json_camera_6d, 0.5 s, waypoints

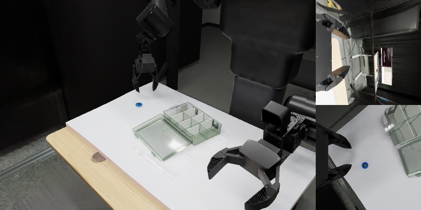R -53 -68 1184, 2 85 52, -99 10 -13, 60. L 128 184 533, -78 52 -35, -59 -40 70, 94. Camera 608, -1 -85 -52
{"right": {"position": [-0.053, -0.068, 1.184], "rotation": [0.166, 0.511, -0.843, -0.986, 0.103, -0.132], "gripper": 0.060}, "left": {"position": [0.128, 0.184, 0.533], "rotation": [-0.223, -0.752, -0.621, -0.587, -0.405, 0.701], "gripper": 0.094}}

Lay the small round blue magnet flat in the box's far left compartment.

{"right": {"position": [-0.083, -0.027, 1.133], "rotation": [0.166, 0.511, -0.843, -0.986, 0.100, -0.133], "gripper": 0.059}, "left": {"position": [0.128, 0.184, 0.533], "rotation": [-0.223, -0.752, -0.621, -0.587, -0.405, 0.701], "gripper": 0.094}}
